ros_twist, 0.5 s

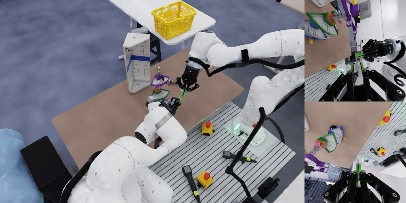R 249 -28 267, -13 40 -91, -89 -45 -7, 5. L 216 36 277, 29 -92 -26, 5 -26 96, 28. Camera -274 578 1171, 50 -38 -78, -60 -80 0

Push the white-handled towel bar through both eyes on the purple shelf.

right_twist: {linear: {x: 0.000, y: 0.001, z: 0.000}, angular: {x: 0.00, y: 0.00, z: 0.00}}
right_gripper: {position: 0.000}
left_twist: {linear: {x: 0.003, y: -0.005, z: -0.002}, angular: {x: 0.01, y: 0.01, z: -0.01}}
left_gripper: {position: 0.000}
